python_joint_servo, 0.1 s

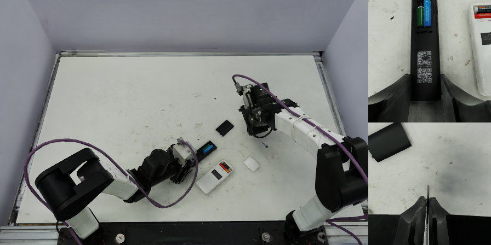R joints 17 93 62 -32 3 -2, 341 -207 71, 45 10 -89, 31 -95 5, 2. L joints -51 95 22 47 1 0, 238 17 19, 56 -70 -45, -78 -62 0, 40. Camera -153 26 947, 51 0 -86, -1 -100 0
right.servo_j([0.293, 1.625, 1.078, -0.558, 0.046, -0.036])
right.gripper.move(0.002)
left.servo_j([-0.883, 1.666, 0.383, 0.813, 0.019, -0.001])
left.gripper.move(0.040)

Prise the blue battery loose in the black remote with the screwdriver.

right.servo_j([0.238, 1.558, 0.890, -0.101, 0.070, 0.012])
right.gripper.move(0.000)
left.servo_j([-0.885, 1.677, 0.367, 0.739, 0.013, -0.002])
left.gripper.move(0.020)
